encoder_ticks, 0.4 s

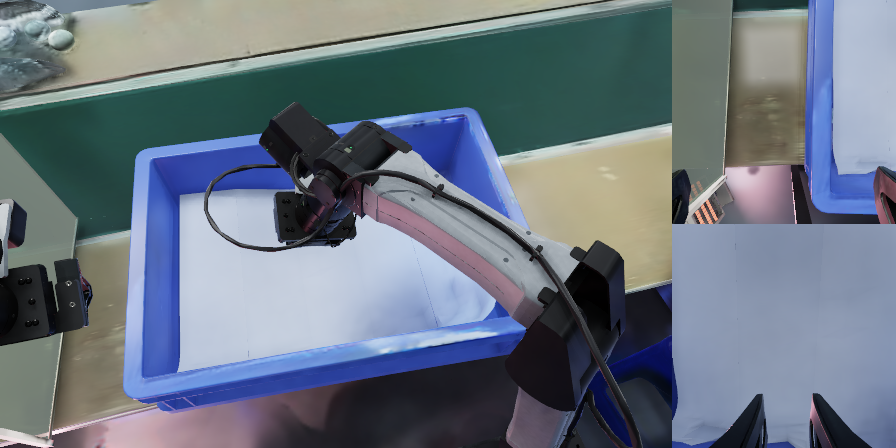R joints 34 106 102 -66 -5 38, 346 -4 185, 23 27 -93, -3 -96 -28, 26. L joints 13 76 98 -85 6 12, 268 292 305, 47 -1 -88, -2 -100 0, 98. Camera 4 26 788, 50 -12 -86, -24 -97 0
2431,3254,3211,1297,1988,2478,26,2193,2912,3165,1083,2117,2189,98

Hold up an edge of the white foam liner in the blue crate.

2479,3391,3340,1323,1932,2559,26,2193,2912,3165,1083,2117,2189,98
